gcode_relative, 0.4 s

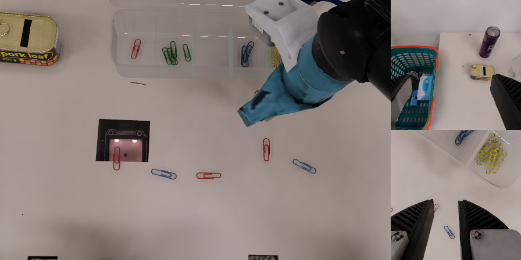R 270 -168 83, 17 7 -98, 54 -84 4, 27. L 213 290 338, 80 0 -60, 1 -100 2, 94. Camera 7 -11 699, 34 -7 -94, -1 -100 7

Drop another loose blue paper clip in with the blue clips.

T1 G91 G1 X-30.8 Y-28.3 Z-16.8 A-1.5 B4.9 C13.6 S27.7
